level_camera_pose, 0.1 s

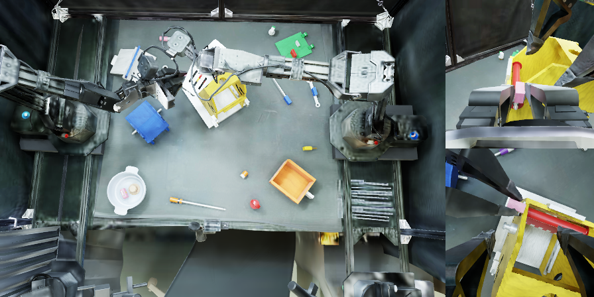R -66 854 380, -32 91 26, 56 -5 83, 62. L -102 882 388, 84 26 48, 54 -22 -81, 11. Camera 1064, 1 98 19, 100 -1 0
R484714345468591526556495583062 L475721347584526548554478419011

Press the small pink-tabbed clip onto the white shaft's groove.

L474724348582529549555481419000
